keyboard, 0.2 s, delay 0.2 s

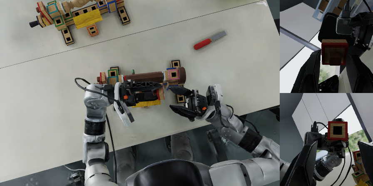R 87 607 91, -86 -46 23, 2 42 91, 52. L 49 589 103, 98 -19 6, 20 87 -44, 31. Camera 834, 0 99 17, 100 0 0

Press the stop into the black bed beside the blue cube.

R> x1 L> r1 x31
